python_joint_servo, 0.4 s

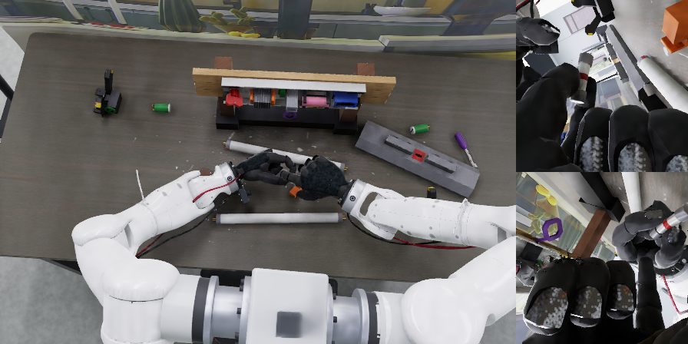R joints -18 -35 -36 -108 -52 23 -35, 354 -33 130, 5 53 -85, -58 -68 -46, 49, tips -13 -125 207, -6 -183 200, 2 -128 109, 15 -127 98, 24 -125 89. L joints 62 -56 -16 -70 -18 -43 1, 364 -23 112, -46 -85 25, 81 -52 -27, 5, tips -4 153 183, -1 158 179, -18 123 105, -6 123 92, 0 126 80. Camera -41 48 1253, 34 1 -94, 7 -100 1
right.servo_j([-0.310, -0.615, -0.630, -1.890, -0.912, 0.400, -0.604])
right.gripper.move(0.049)
right.move_thumb(-0.013, -0.125, 0.207)
right.move_index(-0.006, -0.183, 0.200)
right.move_middle(0.002, -0.128, 0.109)
right.move_ring(0.015, -0.127, 0.098)
right.move_little(0.024, -0.125, 0.089)
left.servo_j([1.080, -0.979, -0.278, -1.216, -0.307, -0.749, 0.025])
left.gripper.move(0.005)
left.move_thumb(-0.004, 0.153, 0.183)
left.move_index(-0.001, 0.158, 0.179)
left.move_middle(-0.018, 0.123, 0.105)
left.move_ring(-0.006, 0.123, 0.092)
left.move_little(0.000, 0.126, 0.080)

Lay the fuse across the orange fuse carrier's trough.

right.servo_j([-0.349, -0.664, -0.619, -1.830, -0.901, 0.426, -0.623])
right.gripper.move(0.051)
right.move_thumb(-0.012, -0.125, 0.207)
right.move_index(-0.005, -0.183, 0.200)
left.gripper.move(0.000)
left.move_ring(-0.006, 0.123, 0.093)
